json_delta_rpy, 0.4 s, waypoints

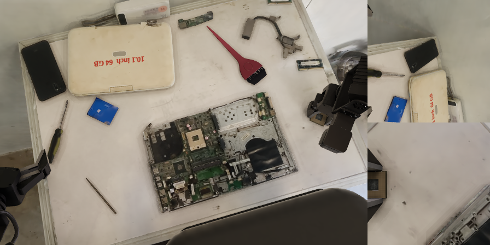R 294 -346 12, 0 -1 -100, 64 76 -1, 39. L 364 347 130, 80 -17 -57, -24 -97 -4, 107. Camera 167 47 755, 26 -7 -96, -25 -97 0

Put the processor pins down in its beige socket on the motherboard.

{"right": {"position": {"x": 0.2, "y": 0.4, "z": 0.1}, "grip": 0.28}}
